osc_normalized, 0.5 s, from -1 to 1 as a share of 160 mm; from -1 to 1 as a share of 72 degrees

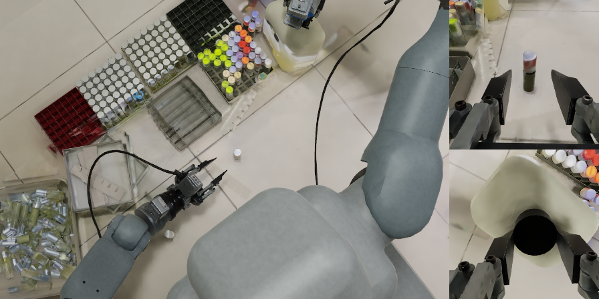R 427 -450 220, 0 -1 -100, 84 54 -1, 40. L 259 -82 105, 6 -91 -40, -100 -7 0, 39. Camera 88 26 1659, 13 -9 -99, -60 -80 0

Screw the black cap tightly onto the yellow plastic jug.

[-0.005, 0.001, 0.005, -0.001, -0.002, -0.020, 0.30, 0.000, 0.000, 0.000, 0.000, 0.000, 0.000, 0.21]
